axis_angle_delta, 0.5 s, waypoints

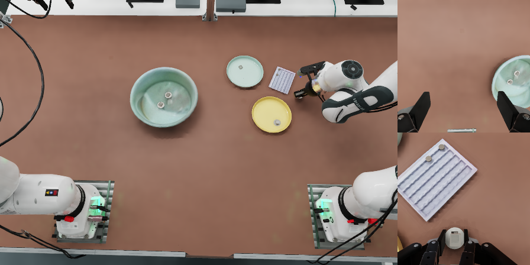R 498 -435 17, 25 9 -96, 31 -95 0, 32. L 612 523 417, 3 -5 -100, 1 -100 5, 89. Camera -55 37 1038, 33 1 -94, 1 -100 -1

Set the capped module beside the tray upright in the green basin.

right position: 0.0 2.0 7.0; rotation: 0.05 -0.02 1.00 5.2; gripper: 2.0
